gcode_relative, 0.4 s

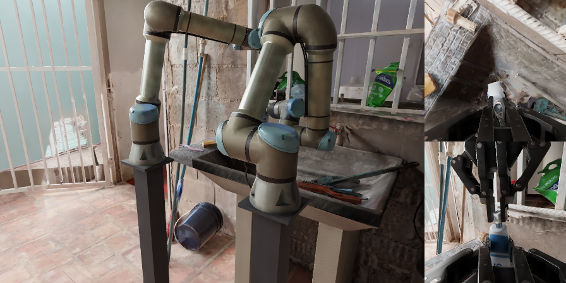R 496 4 175, 62 75 -21, 76 -64 -5, 30. L 504 13 230, 0 -4 -100, 53 -85 3, 17. Camera -718 -634 415, 75 60 -28, 62 -78 0

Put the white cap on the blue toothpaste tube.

T1 G91 G1 X0.0 Y0.0 Z0.0 A0.0 B0.0 C0.0 S0.0
T2 G91 G1 X-0.1 Y0.0 Z-1.5 A0.0 B0.0 C0.0 S3.2
